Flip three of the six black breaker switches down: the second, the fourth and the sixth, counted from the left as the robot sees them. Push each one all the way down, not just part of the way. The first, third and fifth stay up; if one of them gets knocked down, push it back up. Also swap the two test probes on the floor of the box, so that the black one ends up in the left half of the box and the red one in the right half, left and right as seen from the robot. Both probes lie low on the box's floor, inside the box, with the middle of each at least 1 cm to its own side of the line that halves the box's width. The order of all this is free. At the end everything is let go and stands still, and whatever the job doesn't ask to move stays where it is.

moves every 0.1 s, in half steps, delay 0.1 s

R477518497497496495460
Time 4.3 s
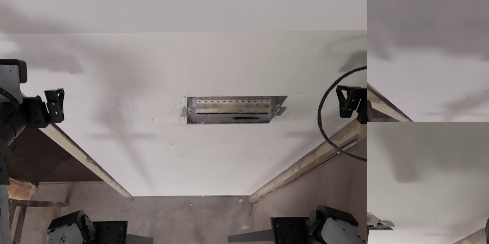C565 R599623328498554584600500503098 L422622325499554584600501501098

R454538494496494491460
R445552492493494487460
R452556495493500487460
R457558502495504487465
R462558503495506487484
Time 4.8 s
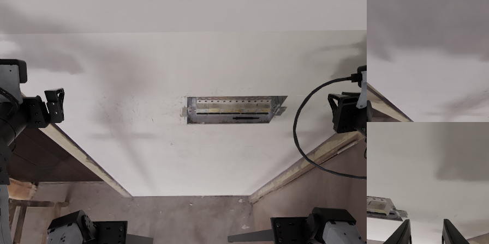C565 R585631327492557582599492515016 L422622325499554584600501501098

R462562505492508485500
R459558508496508484500
R461558511497508486500
R461564509496508484500
R457564510496508484500
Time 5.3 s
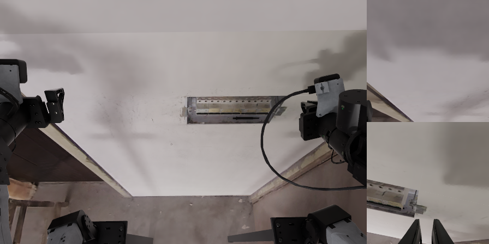C565 R573642328494560580597483520012 L422622325499554584600501501098

R457558508498506484500
R456558504502506483500
R455558500504506483500
R456556498504504483500
R455554494509504484500
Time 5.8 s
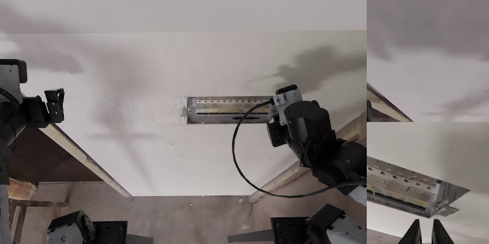C565 R559654328496560580593473525012 L422622325499554584600501501098

R453554490510502483500
R458550487512502483500
R459548481515500484500
R462546476517498486500
R467542475517498486500
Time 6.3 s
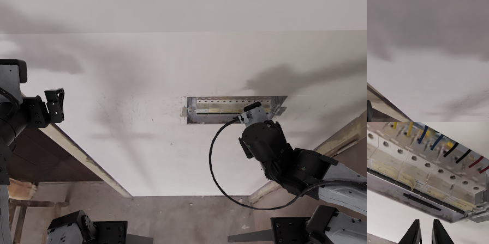C565 R545664325495555583587462530012 L422622325499554584600501501098

R483532481516502488500
R490524482514502491500
R494520481515500492500
R494518481513500495500
R498518482513500493500
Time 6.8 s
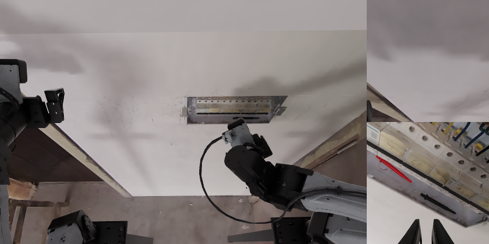C565 R540669320492548587584456531012 L422622325499554584600501501098

R499516486511500493500
R501514487509500494500
R501514487509500494500
R499514488509500494500
R499514488508500492500
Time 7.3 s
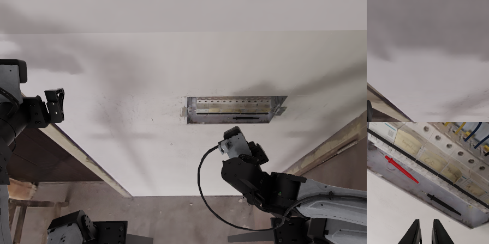C565 R537671317490543590583454532012 L422622325499554584600501501098

R504510493506502492500
R507508496505502495500
R508506498503504495500
R508506498
R506506499
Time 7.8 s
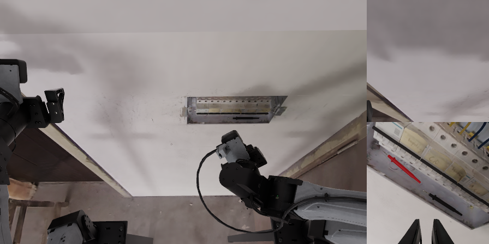C565 R537671316490542590582452531012 L422622325499554584600501501098

R506504499
R506504499
R504502499
R504504499
R502504500
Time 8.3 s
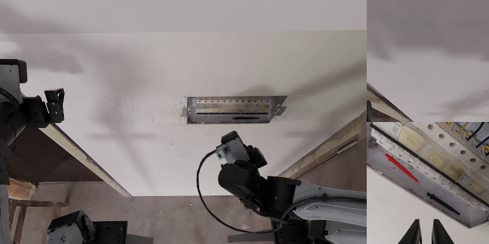C565 R538672316492541591581450530012 L422622325499554584600501501098

hold
hold
hold
hold
R485516516503494485500
R473532533505490470500
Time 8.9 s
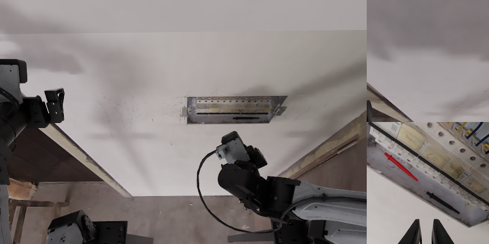C565 R537672317492541591581450530012 L422622325499554584600501501098

R469544544506486455500
R471542550506484447500
R469532552508484447500
R461522554508482447500
R463518554508482447500
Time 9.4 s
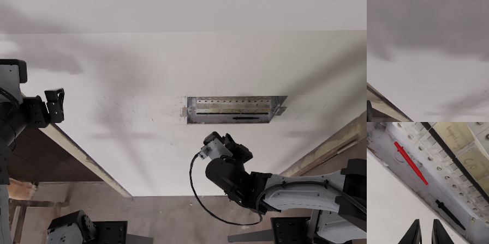C565 R531684324496539592561428533012 L422622325499554584600501501098

R466516555508482447500
R470514554508482447500
R473510551507482449500
R478502538505486462500
R481500535504486466500
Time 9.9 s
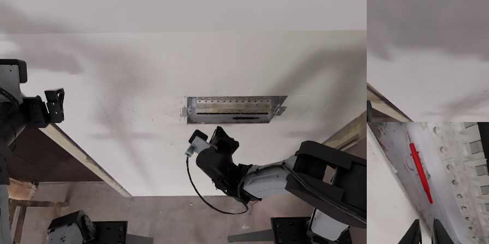C565 R527689332500536593532412534012 L422622325499554584600501501098

R481498535505486470500
R482500537506488472500
R483500531503490477500
R482498529503490479500
R483494531504490483500
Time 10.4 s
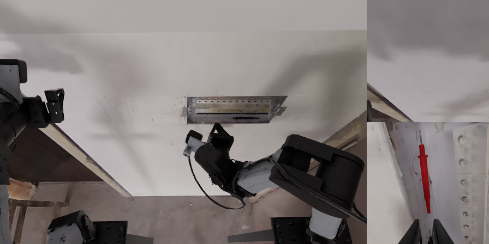C565 R526691336501534594514407533012 L422622325499554584600501501098

R483496531504490481500
R484498530503488479500
R484496526502490483500
R485494522502492489500
R484492518501494496500
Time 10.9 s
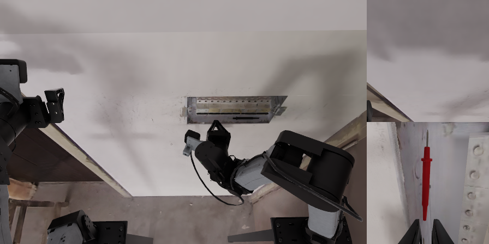C565 R526692338501532595501405532012 L422622325499554584600501501098

R484492518502494501500
R484490518503496503500
R485492516
R488494511
R491496506
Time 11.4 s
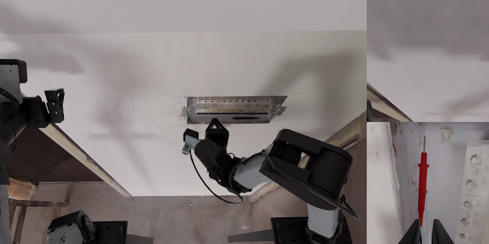C565 R525692340500531595500405531012 L422622325499554584600501501098

R495498503
hold
hold
hold
hold
R509502510504498501489
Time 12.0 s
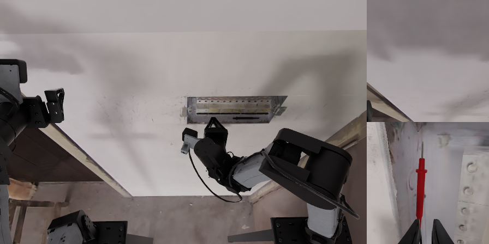C565 R524691340499531595500405531012 L422622325499554584600501501098

R515506519508498500489
R526516523509496494500
R533528517506496488500
R525528521503496485500
R515526527503496485500
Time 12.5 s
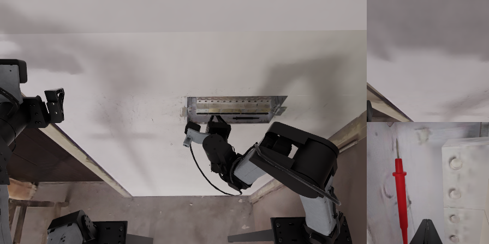C565 R527691347498522598505403522000 L422622325499554584600501501098

R506518527501494487500
R498510525500494492500
R495508514495496495500
R493510506493496497500
R496516499490498500500
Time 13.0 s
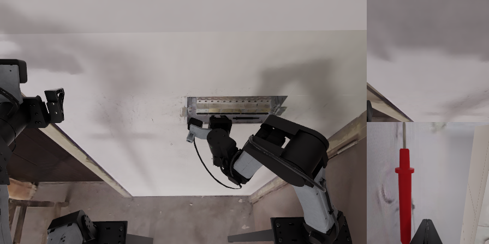C565 R528694352498523597499403523000 L422622325499554584600501501098

R498516499490498502500
R498516499493498504500
R499518494494498501500
R497518488494496499500
R498518482494496499500
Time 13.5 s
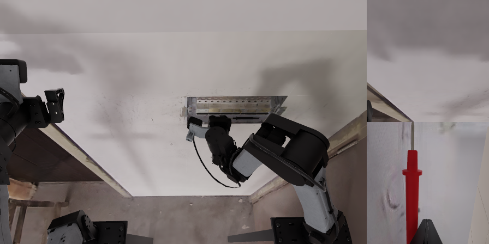C565 R528695353499524597501403524000 L422622325499554584600501501098

R499516478494496499500
R500518475494496499500
R503518470493498497500
R504518466493498497500
R504516462493496497500
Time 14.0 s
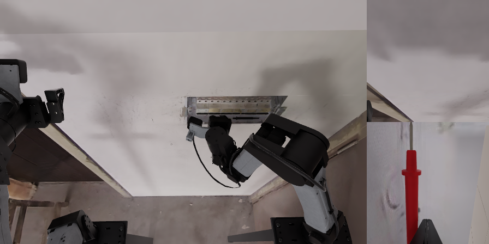C565 R528695352499524597503403524000 L422622325499554584600501501098

R503518460493496496500
R504518462493496496500
R505516462495496495500
R506506466494496493500
R505496470492496494500
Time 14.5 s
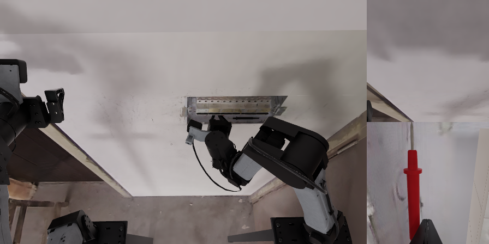C565 R528695349498523597504403524000 L422622325499554584600501501098

R506488474492498494500
R507482476491498498500
R504482474494500501500
R502482473495500505500
R499484469495500505500
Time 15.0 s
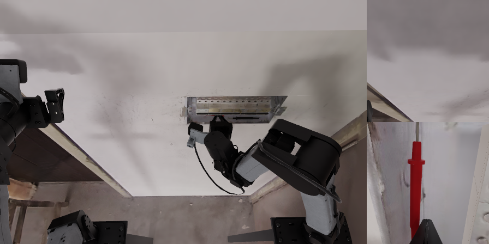C565 R528694346498529596499404529000 L422622325499554584600501501098

R501486469495500505500
R503482470497500507500
R505484476
R506488482
R505490485
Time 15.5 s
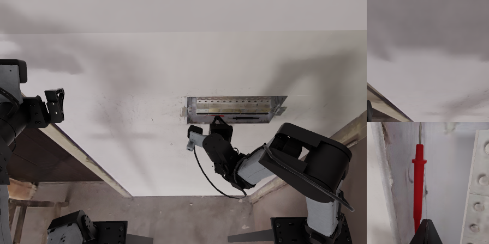C565 R528693344497532595500405532000 L422622325499554584600501501098

R505490485
R505490485
R507490486
R506490490
R505494495
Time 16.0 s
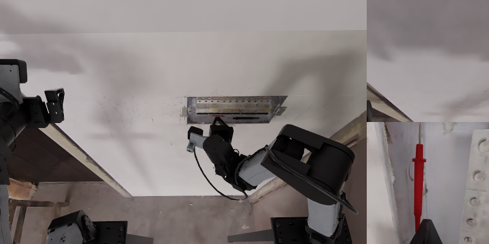C565 R528692342497532595501405532000 L422622325499554584600501501098

R503498497
hold
hold
hold
hold
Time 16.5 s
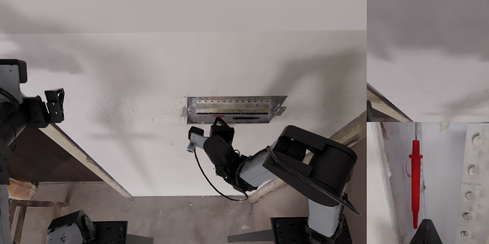C565 R528692342498532595501405532000 L422622325499554584600501501098

hold
R487502507510504498500
R475506514518508496500
R477514532517506492500
R490520545511504487500
R499516548507502488500
R502514545502502491500
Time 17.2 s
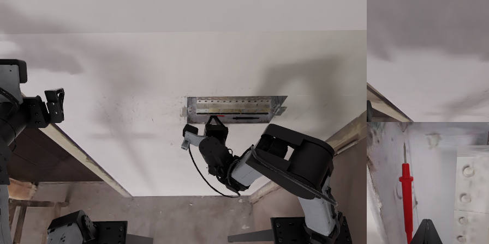C565 R525691346500521598503402521000 L422622325499554584600501501098

R501520531496500493500
R495522522493498496500
R493532514491496496500
R493532514490496500500
R493530514492496502500
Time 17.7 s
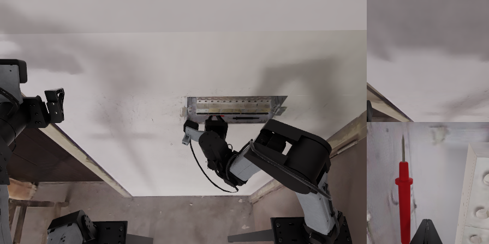C565 R526693349502524597499403524000 L422622325499554584600501501098

R493528514495498503500
R491522506
R492522500
R492520494
R498520490
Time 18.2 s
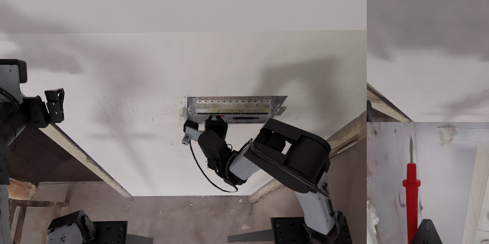C565 R526694349502525597501403525000 L422622325499554584600501501098

R499520486
R500520482
R502518481
R503518479
R503518479
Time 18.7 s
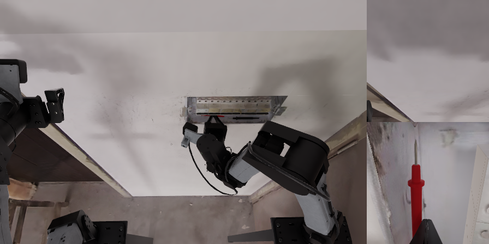C565 R525694346502525597502403525000 L422622325499554584600501501098

R503516479
R503502487
R503486493
R501480496498500499500
R497474497497500503500
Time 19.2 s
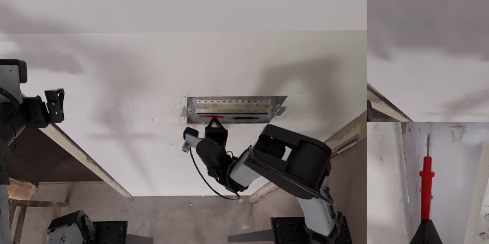C565 R526694343502527596499404527000 L422622325499554584600501501098

R488480484482500504514
R480486474470500505511
R452478480469500517507
R436484488473500525500
R430484498478500528500
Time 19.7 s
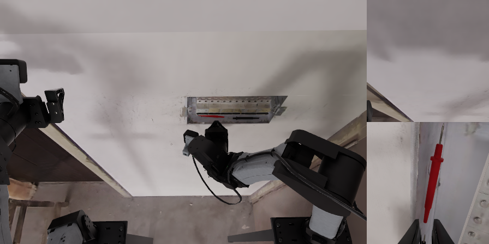C565 R525693338507546589491412546012 L422622325499554584600501501098

R435486503483500524500
R444488505487500522500
R450490505490500519500
R456494506489498515500
R458498506490498511500
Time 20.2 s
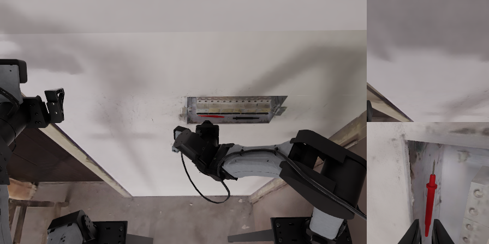C565 R518691337505554584498416554012 L422622325499554584600501501098

R460502505490498509500
R460504503490498509500
R466510504491496506500
R474516502493496506500
R480518503495496503500
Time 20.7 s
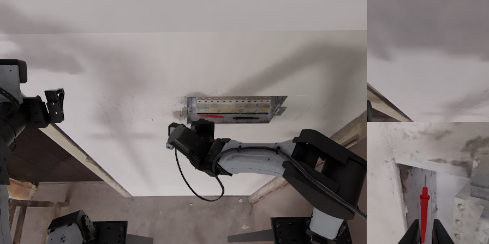C565 R515689338503557582501418557012 L422622325499554584600501501098

R482518502494498501500
R482518502
R482518504
R488514501
R492508500
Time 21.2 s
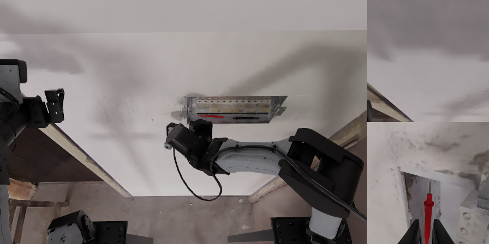C565 R513691338502559581501419559012 L422622325499554584600501501098

R494502501
hold
hold
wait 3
R500502508510500500500
R500504516520500499500
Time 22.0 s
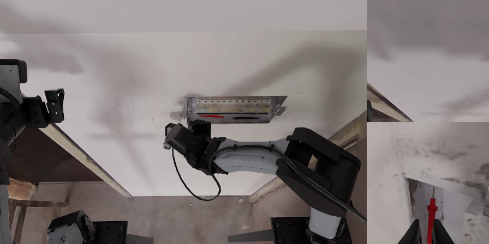C565 R511691338501558581503419558012 L422622325499554584600501501098

R507508523518500496500
R526516523509502486500
R531518519503502485500
R527516518503502487500
R526516516502504491500
